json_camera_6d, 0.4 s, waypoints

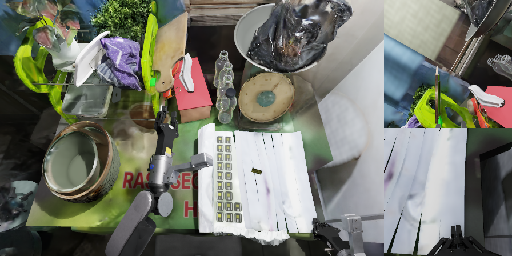R 450 339 788, -10 -31 94, 100 -4 9, 0. L -70 -45 662, 9 -92 37, 53 36 77, 34. Camera 892, -2 -45 -89
{"right": {"position": [0.450, 0.339, 0.788], "rotation": [-0.006, -0.949, -0.316, 0.995, -0.037, 0.090], "gripper": 0.000}, "left": {"position": [-0.070, -0.045, 0.662], "rotation": [0.845, -0.130, -0.519, 0.528, 0.361, 0.769], "gripper": 0.034}}

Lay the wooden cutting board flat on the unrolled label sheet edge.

{"right": {"position": [0.450, 0.339, 0.788], "rotation": [-0.004, -0.947, -0.322, 0.995, -0.037, 0.097], "gripper": 0.001}, "left": {"position": [-0.076, -0.051, 0.659], "rotation": [0.845, -0.127, -0.519, 0.527, 0.357, 0.771], "gripper": 0.035}}
